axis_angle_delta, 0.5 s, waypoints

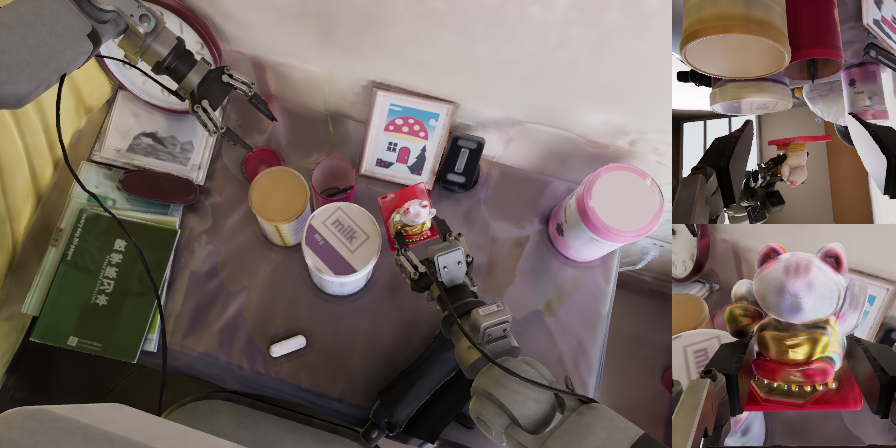R 430 -118 268, 73 53 -43, 59 -81 0, 55. L 508 155 240, -23 -84 -50, 96 -26 0, 59. Camera 159 -82 1090, 27 9 -96, 30 -95 0

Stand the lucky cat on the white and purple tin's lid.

right position: -3.7 6.2 -2.0; rotation: 0.05 0.02 1.00 13.2; gripper: 1.4
left position: 0.0 0.0 0.0; gripper: 6.0
